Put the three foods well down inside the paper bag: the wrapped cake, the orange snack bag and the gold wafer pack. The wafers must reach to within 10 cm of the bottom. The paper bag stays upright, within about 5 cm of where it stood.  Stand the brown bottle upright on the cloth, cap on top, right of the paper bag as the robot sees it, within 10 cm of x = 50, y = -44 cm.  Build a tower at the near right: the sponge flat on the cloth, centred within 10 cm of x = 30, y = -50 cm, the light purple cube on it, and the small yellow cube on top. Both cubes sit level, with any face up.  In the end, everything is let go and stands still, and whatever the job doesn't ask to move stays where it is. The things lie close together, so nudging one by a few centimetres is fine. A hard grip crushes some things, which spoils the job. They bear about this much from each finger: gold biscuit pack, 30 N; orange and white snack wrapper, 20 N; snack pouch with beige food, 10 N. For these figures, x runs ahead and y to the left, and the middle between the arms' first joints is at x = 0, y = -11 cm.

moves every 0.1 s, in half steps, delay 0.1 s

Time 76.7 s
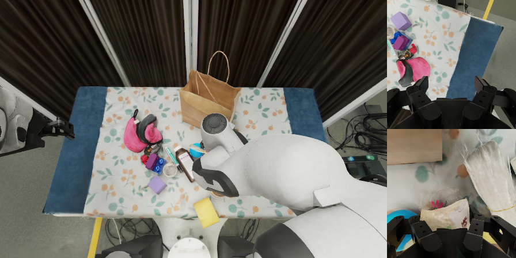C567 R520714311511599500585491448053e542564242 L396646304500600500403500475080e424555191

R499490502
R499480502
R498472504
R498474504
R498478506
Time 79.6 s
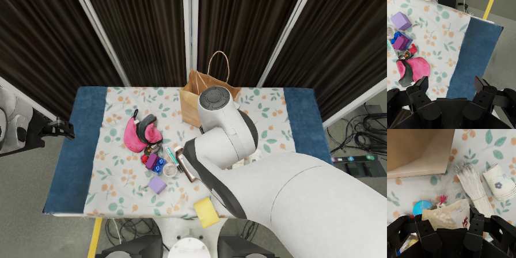C567 R520680315513599503584490447053e546556219 L396646304500600500403500475080e424555191

R503344529504504491500
R502346533502504490500
R499356554502504490500
R499364575502504490500
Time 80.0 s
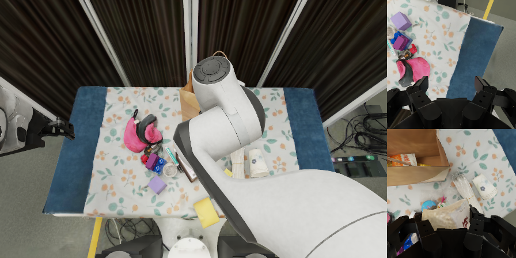C567 R520656318517598506583489446053e547554209 L396646304500600500403500475080e424555191

R501402593502502490500
R503436607502502490500
R507470620501502487500
R511496604497502486500
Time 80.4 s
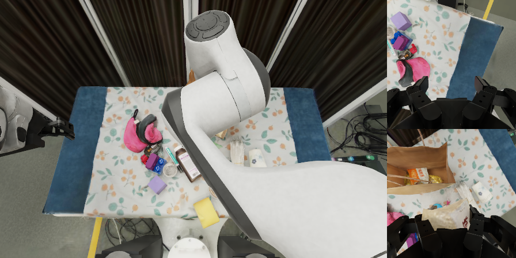C567 R519639327518598509583490445053e547554210 L396646304500600500403500475080e424555191

R512510609497504486500
R510516612497504486500
R510512617500504485500
R511510604501506487500
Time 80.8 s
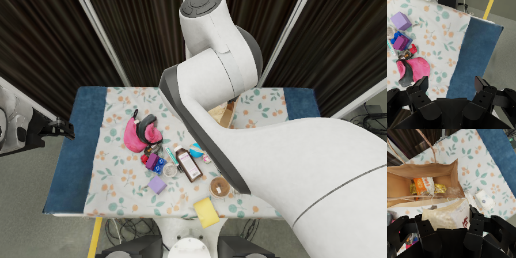C567 R518639338520598509583488445053e545556221 L396646304500600500403500475080e424555191

R511514593501506487500
R514516581501506487500
R516518571501508487500
R517516563500508489500
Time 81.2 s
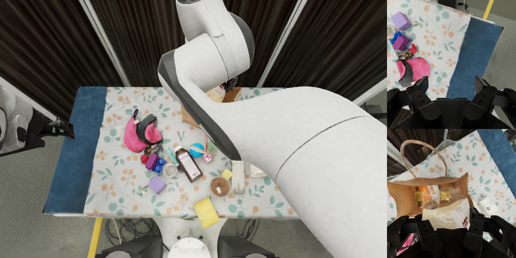C567 R517641348521597509583487446053e544559231 L396646304500600500403500475080e424555191

R518516557502508490500
R519514553502506490500
R519512549503506488500
R520512547503506488500
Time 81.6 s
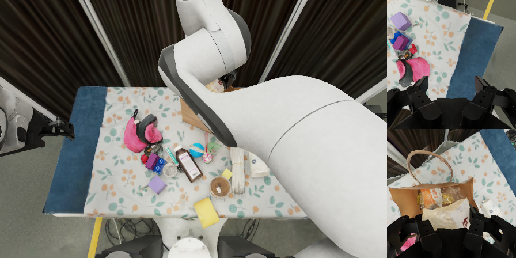C567 R517643353521597509583487445053e543561235 L396646304500600500403500475080e424555191

R520512547503506488500
R519512544502508490500
R518510540502508490500
R520508536502508490500
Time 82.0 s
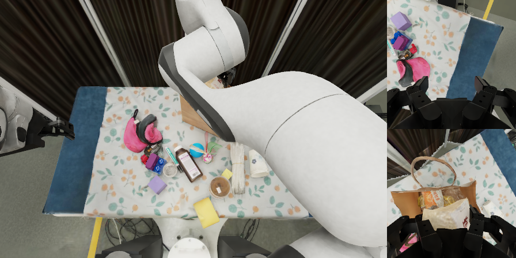C567 R517644355522597509583486445053e543562238 L396646304500600500403500475080e424555191

R519506532502506490500
R521504528503506488500
R521504528503506488500
R516504524501506492500
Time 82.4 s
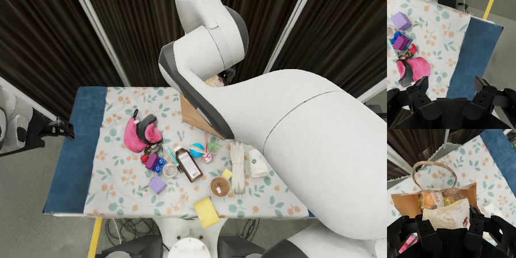C567 R518644357523597509582485445053e542563239 L396646304500600500403500475080e424555191

R509504519500504496500
R504502512
R498500504
R496496498
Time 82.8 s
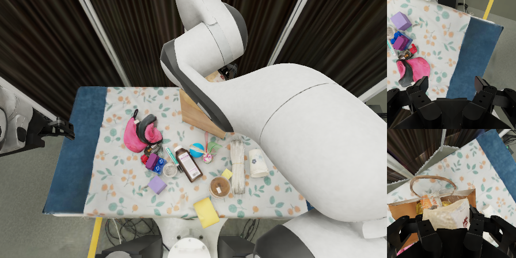C567 R520645360526596508580483443053e542565242 L396646304500600500403500475080e424555191

R496496494
R499496493
R500496494
R502498494
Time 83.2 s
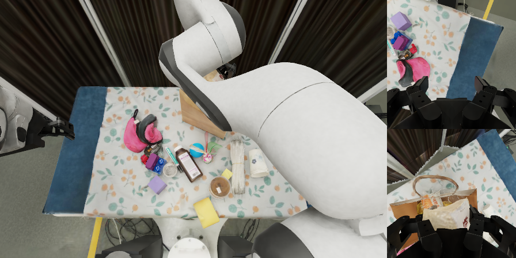C567 R519645360526596509580483443053e542565243 L396646304500600500403500475080e424555191

R504498495
R502498494
R502498494
R500498494
R500498494
R500510496490496498500
R502522496482492497500
R498542504474488494500
R493560517470486494500
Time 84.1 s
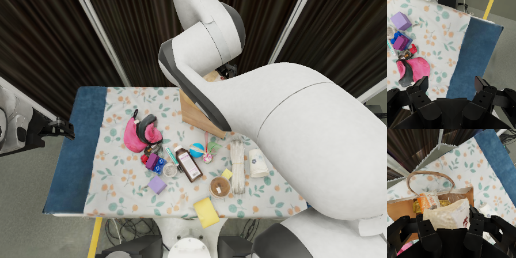C567 R520646357528596504580479444053e541565243 L396646304500600500403500475080e424555191

R489586526473488491500
R489604532479490489500
R492588531486492492500
R492590525495496491500
